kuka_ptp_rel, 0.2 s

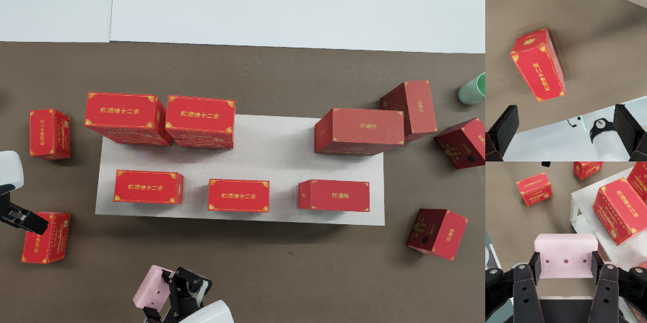R joints 34 -14 21 -122 13 146 -12, 333 132 351, 30 55 -78, 88 -48 0, 54. L joints -20 -6 18 -115 4 89 21, 429 442 211, -36 3 -93, -32 -94 10, 88. Camera 473 13 876, 14 -3 -99, 1 -100 3

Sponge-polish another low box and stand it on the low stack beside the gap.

R: GRIP(14.5)
L: PTP_REL {A1 1.44, A2 4.36, A3 0.88, A4 -0.97, A5 0.69, A6 -0.36, A7 -4.81}
L: GRIP(88.0)
